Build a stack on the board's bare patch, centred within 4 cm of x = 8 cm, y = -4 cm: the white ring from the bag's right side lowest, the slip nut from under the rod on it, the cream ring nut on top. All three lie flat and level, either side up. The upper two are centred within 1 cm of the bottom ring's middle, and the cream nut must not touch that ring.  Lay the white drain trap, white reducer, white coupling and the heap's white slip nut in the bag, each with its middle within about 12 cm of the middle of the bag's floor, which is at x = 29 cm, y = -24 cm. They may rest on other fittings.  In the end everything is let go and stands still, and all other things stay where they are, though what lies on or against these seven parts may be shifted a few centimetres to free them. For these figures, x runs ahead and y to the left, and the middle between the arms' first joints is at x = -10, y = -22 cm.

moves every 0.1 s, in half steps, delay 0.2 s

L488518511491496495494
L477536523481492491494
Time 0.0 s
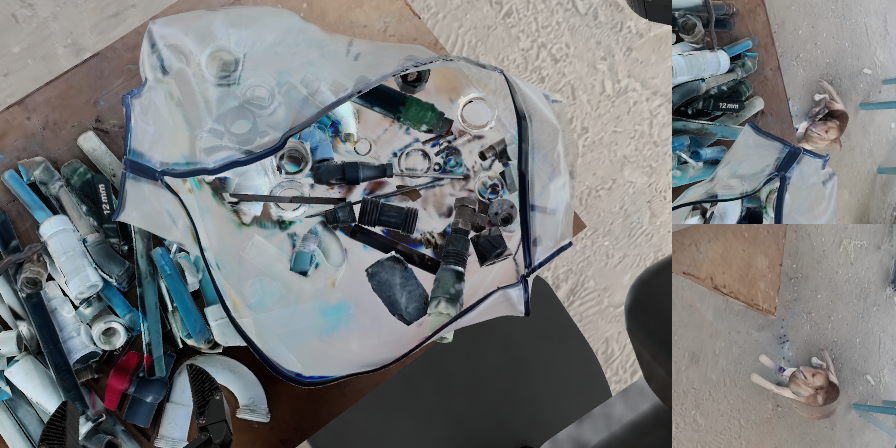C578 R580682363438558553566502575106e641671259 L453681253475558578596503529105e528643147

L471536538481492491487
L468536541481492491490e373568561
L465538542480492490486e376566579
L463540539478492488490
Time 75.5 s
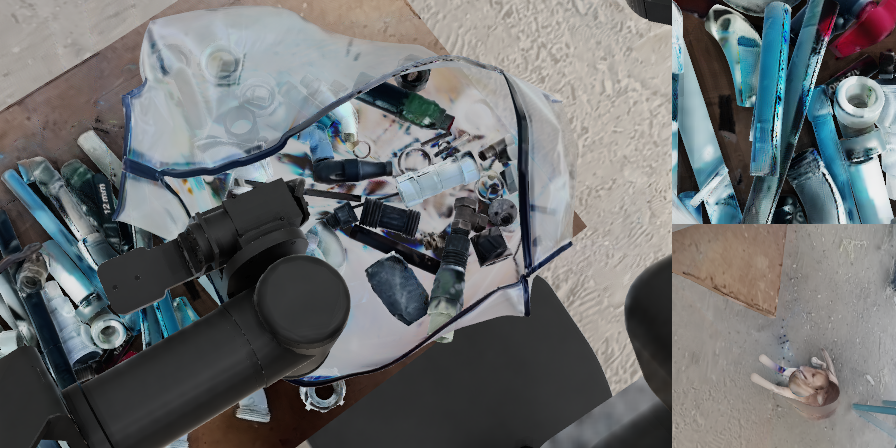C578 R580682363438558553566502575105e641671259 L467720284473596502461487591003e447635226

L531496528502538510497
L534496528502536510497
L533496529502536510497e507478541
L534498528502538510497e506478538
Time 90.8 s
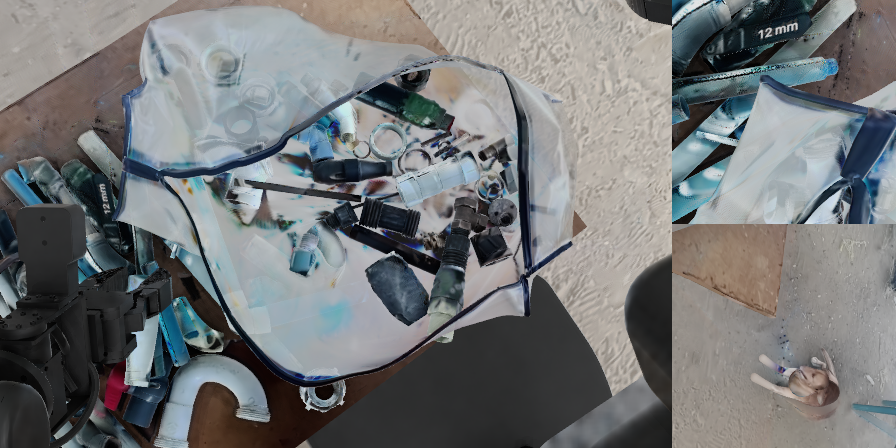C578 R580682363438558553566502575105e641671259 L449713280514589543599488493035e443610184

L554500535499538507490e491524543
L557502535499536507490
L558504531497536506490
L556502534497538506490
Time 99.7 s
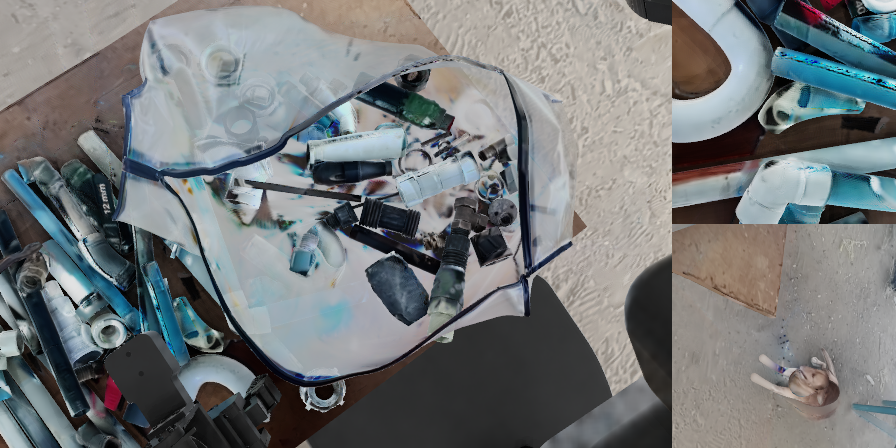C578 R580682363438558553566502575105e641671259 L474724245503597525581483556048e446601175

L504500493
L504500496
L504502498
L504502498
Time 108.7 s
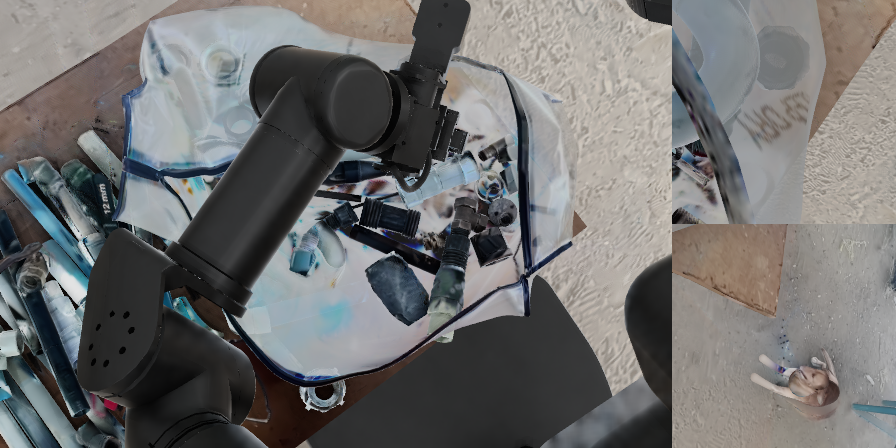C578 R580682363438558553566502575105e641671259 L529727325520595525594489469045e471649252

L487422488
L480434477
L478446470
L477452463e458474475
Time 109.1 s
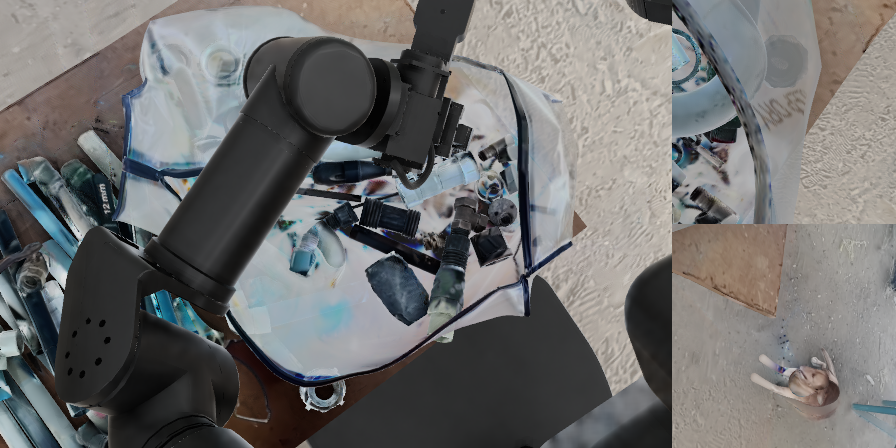C578 R580682363438558553566502575105e641671259 L528714322520595525594488469045e468647251

L478452464e458470475
L475454465
L477454463
L478452464
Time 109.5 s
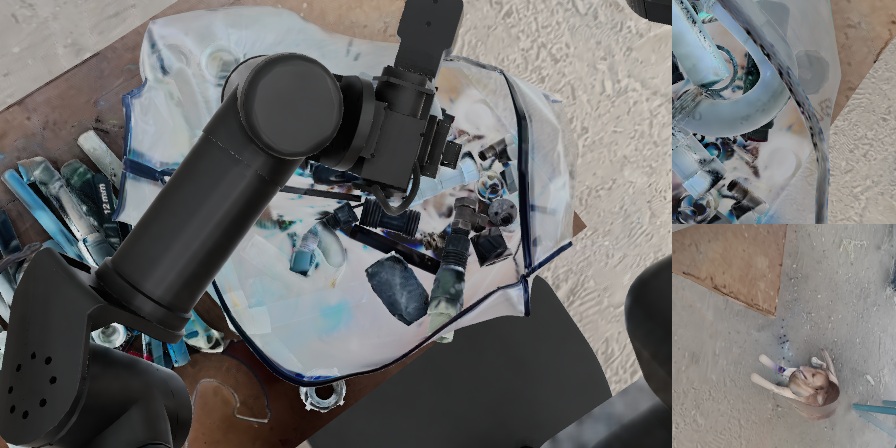C578 R580682363438558553566502575105e641671259 L523705314520595525594488469045e460642245

L477452466
L478456470
L481460473
L491474486
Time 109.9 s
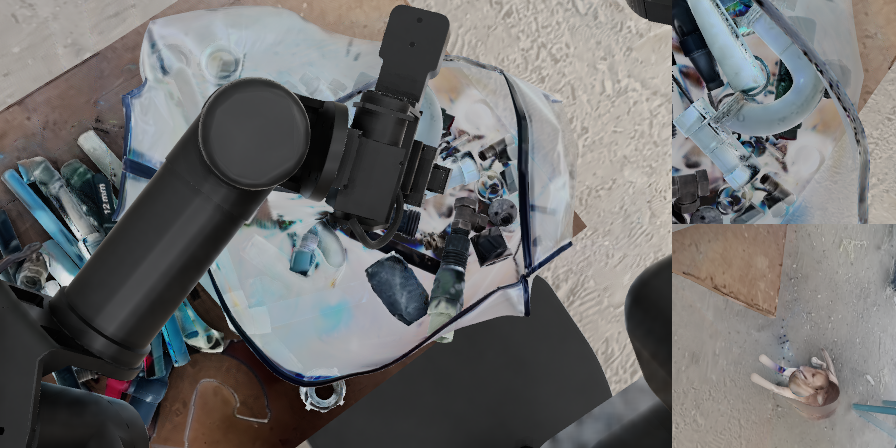C578 R580682363438558553566502575105e641671259 L519697305520595525594488469045e454638239

L496490499
L499496504
L499496504
L500496503
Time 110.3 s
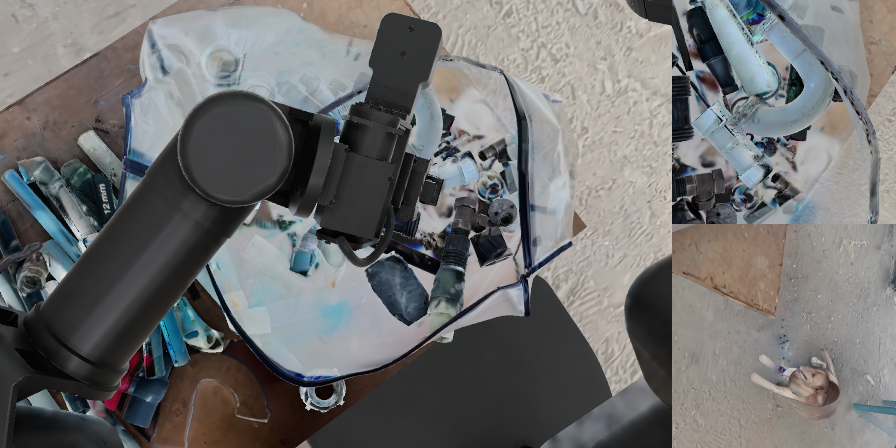C578 R580682363438558553566502575105e641671259 L517693302520595525594488469045e451636236

L500496503
L500496503
hold
hold
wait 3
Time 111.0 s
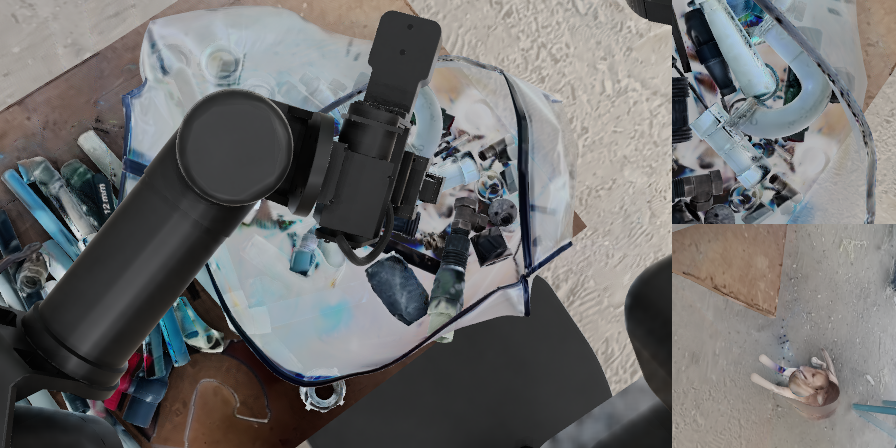C578 R580682363438558553566502575105e641671259 L517692303520595525594489469045e451635236

hold
hold
hold
hold
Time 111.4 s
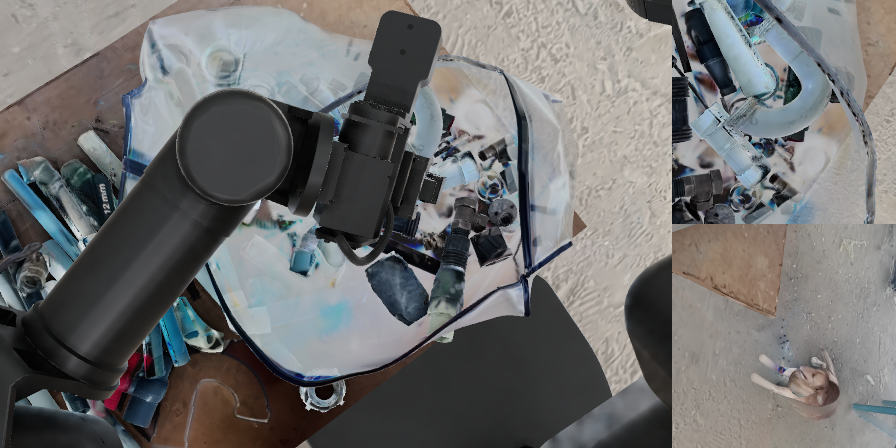C578 R580682363438558553566502575105e641671259 L517692303520595525594489469045e451635236

hold
hold
hold
hold
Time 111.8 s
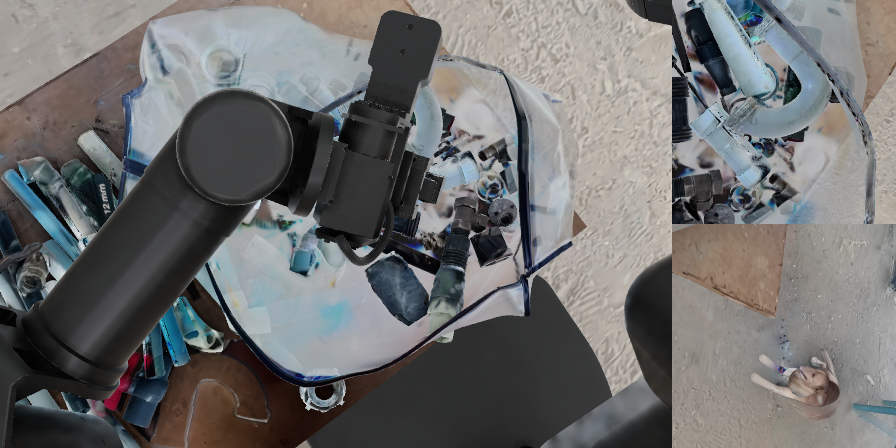C578 R580682363438558553566502575105e641671259 L517692303520595525594489469045e451635236

hold
hold
hold
hold
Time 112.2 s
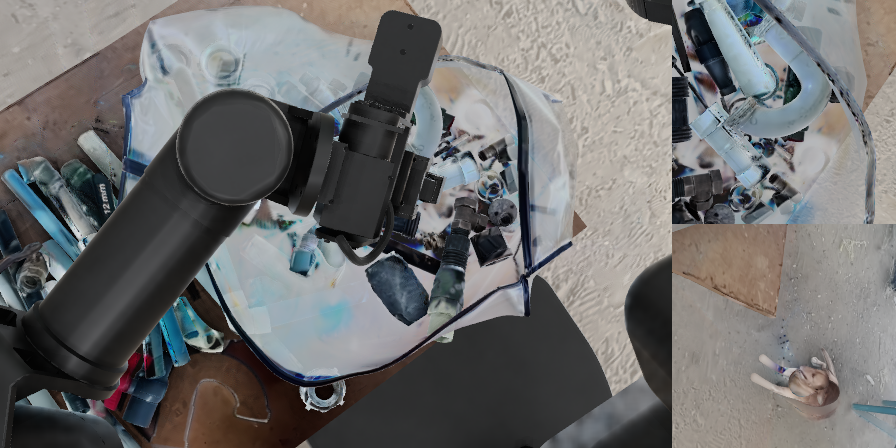C578 R580682363438558553566502575105e641671259 L517692303520595525594489469045e451635236

done
